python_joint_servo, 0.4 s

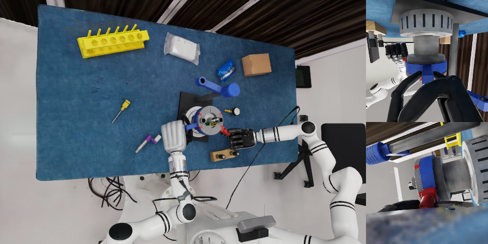R joints 46 -97 53 -40 130 73 -101, 368 -68 119, 41 89 19, -18 29 -94, 18, tips -10 99 115, -28 115 144, -26 72 85, -38 80 64, -56 81 57. L joints -19 -111 -23 -109 48 74 32, 385 90 118, 32 -92 -22, 94 33 1, 17, tips 21 98 107, 47 119 135, 41 79 83, 54 82 67, 68 86 54. Camera 345 507 967, 6 -42 -91, -1 -91 42
right.servo_j([0.808, -1.685, 0.930, -0.695, 2.275, 1.276, -1.758])
right.gripper.move(0.018)
right.move_thumb(-0.010, 0.099, 0.115)
right.move_index(-0.028, 0.115, 0.144)
right.move_middle(-0.026, 0.072, 0.085)
right.move_ring(-0.038, 0.080, 0.064)
right.move_little(-0.056, 0.081, 0.057)
left.servo_j([-0.330, -1.942, -0.409, -1.898, 0.836, 1.295, 0.554])
left.gripper.move(0.017)
left.move_thumb(0.021, 0.098, 0.107)
left.move_index(0.047, 0.119, 0.135)
left.move_middle(0.041, 0.079, 0.083)
left.move_ring(0.054, 0.082, 0.067)
left.move_little(0.068, 0.086, 0.054)

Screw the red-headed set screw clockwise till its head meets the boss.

right.servo_j([0.809, -1.684, 0.931, -0.694, 2.275, 1.270, -1.755])
right.gripper.move(0.000)
left.gripper.move(0.000)
left.move_thumb(0.022, 0.098, 0.108)
